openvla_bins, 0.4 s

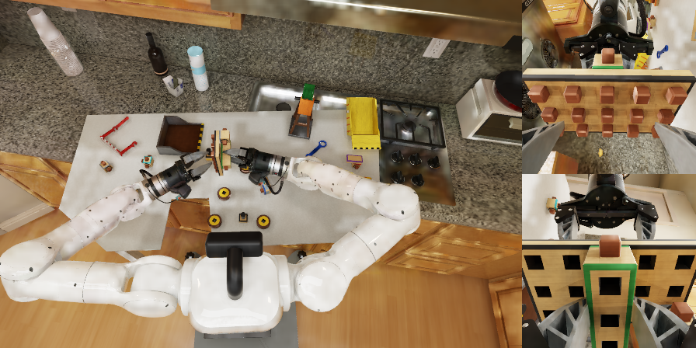R -115 -71 1021, -98 -21 5, 3 -38 -93, 31. L -186 -52 1013, 84 -48 24, -4 38 92, 86. Camera 1085, 2 -48 -88

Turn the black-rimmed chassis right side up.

128 128 128 128 128 128 0 138 122 131 128 128 128 254
